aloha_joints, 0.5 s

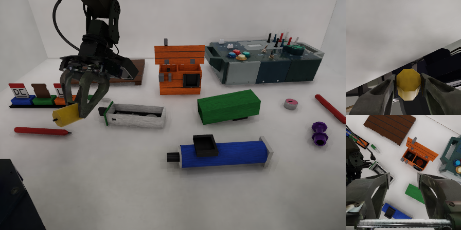R joints 40 -4 9 -3 54 9, 347 -9 330, 40 33 -85, 55 -83 -6, 45. L joints -21 22 28 -2 81 17, 203 210 105, -63 22 -74, -53 -82 20, 29. Camera -111 29 324, 80 1 -60, 0 -100 -1
[-0.363, 0.391, 0.497, -0.028, 1.409, 0.303, 0.43, 0.702, -0.073, 0.163, -0.047, 0.936, 0.152, 0.67]

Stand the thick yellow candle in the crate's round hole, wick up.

[-0.320, 0.495, 0.295, -0.275, 1.617, 0.116, 0.27, 0.622, -0.352, 0.548, 0.268, 0.733, -0.423, 0.68]
